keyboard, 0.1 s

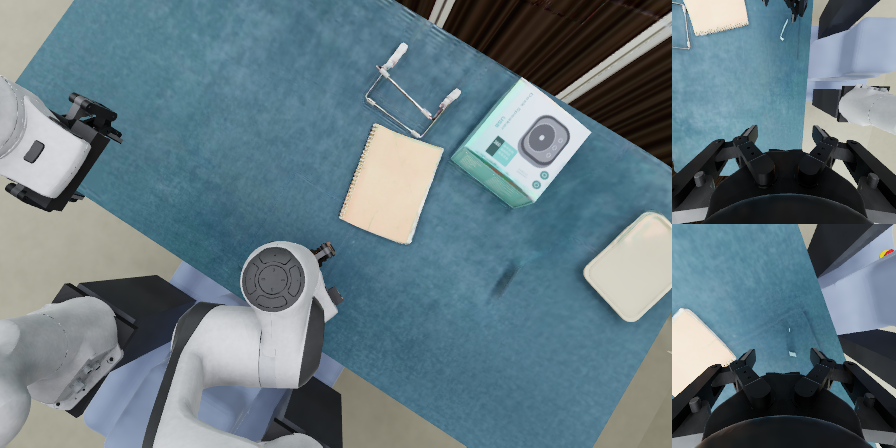R -70 803 -24, 0 100 1, -85 0 -53, 85. L -329 579 123, 0 100 -2, -53 -2 -85, 85. Camera 890, 0 100 7, 100 0 0

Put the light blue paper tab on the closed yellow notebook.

-
